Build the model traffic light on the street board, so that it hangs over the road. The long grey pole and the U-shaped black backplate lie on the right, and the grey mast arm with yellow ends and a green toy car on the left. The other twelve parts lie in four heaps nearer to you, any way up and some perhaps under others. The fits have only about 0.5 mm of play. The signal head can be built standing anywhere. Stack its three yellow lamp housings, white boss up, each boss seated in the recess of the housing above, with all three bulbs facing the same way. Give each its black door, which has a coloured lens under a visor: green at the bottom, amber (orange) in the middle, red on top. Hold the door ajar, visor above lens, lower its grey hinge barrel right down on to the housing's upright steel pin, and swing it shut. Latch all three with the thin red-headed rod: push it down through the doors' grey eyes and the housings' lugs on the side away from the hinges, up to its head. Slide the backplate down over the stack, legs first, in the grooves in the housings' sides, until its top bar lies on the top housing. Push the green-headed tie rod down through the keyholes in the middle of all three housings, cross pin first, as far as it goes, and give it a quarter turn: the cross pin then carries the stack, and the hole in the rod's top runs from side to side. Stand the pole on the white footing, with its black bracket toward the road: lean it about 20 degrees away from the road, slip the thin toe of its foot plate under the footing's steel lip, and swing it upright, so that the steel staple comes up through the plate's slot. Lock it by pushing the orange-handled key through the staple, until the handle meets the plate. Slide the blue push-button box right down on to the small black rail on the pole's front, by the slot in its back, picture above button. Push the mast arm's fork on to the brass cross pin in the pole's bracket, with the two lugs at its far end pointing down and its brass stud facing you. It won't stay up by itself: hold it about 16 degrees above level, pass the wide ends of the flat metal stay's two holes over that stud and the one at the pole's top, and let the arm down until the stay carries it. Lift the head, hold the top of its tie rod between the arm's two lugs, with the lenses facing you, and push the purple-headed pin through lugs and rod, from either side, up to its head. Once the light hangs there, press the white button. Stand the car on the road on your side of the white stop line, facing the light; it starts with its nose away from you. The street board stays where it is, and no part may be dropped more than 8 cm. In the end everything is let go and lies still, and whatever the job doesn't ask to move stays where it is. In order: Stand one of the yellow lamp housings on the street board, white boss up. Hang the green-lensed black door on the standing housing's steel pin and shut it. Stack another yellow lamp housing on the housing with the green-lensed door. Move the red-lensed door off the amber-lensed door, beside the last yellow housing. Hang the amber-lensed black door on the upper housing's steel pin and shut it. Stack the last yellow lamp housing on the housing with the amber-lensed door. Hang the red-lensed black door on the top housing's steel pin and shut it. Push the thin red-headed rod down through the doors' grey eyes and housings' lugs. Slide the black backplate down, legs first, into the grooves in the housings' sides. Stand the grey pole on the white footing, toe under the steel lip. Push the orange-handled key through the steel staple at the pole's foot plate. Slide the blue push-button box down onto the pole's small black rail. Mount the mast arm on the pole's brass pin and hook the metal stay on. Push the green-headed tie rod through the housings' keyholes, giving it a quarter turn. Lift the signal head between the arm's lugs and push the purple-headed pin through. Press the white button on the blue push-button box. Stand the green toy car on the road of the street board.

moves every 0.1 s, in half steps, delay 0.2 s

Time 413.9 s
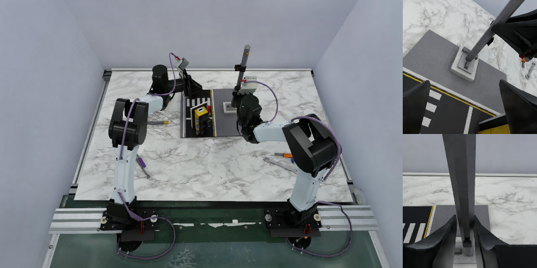C560 R540674405497501600600500503018 L507677409596505527525449418085

hold
hold
hold
R500502500500500500524
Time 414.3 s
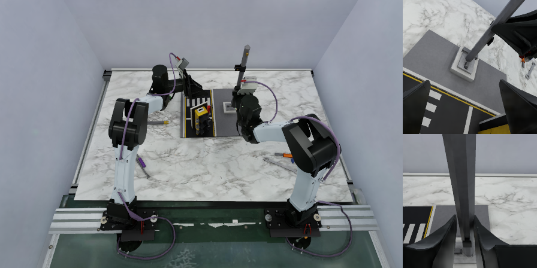C560 R540674405497501600600500503018 L507677409596505527525449418085

R500500500500500500524
R500500500500500500523
R500494500
R506504471497502495500
R512516443492504488500
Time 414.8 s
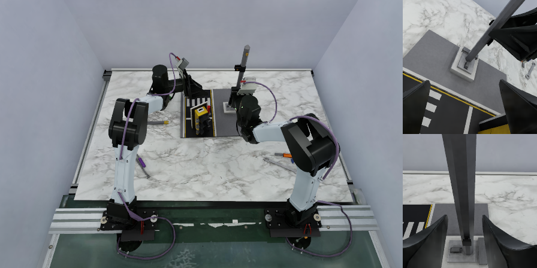C560 R540675405497502600600500503041 L507677409596505527525449418085

R532546396469500459500
R550562360449496436500
R569544364439490421500
R582538376434486414500
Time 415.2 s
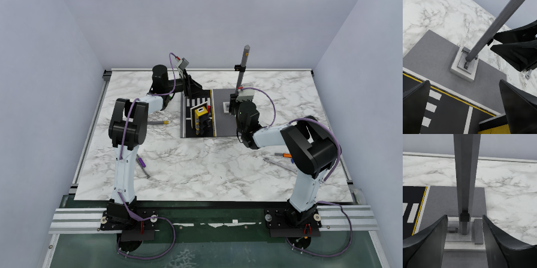C560 R543683394498515599599486504041 L507677409596505527525449418085

R589548386429484412500
R594564383421480410500
R595558385418476413500
R592536388420472419500
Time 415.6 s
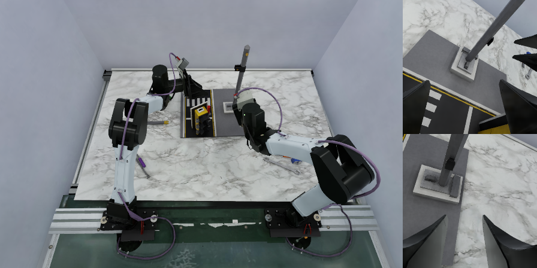C560 R552685379502541591587454519041 L507677409596505527525449418085

R583516397423468428500
R584508399422466436500
R583510397418462442500
R584512394416460445500
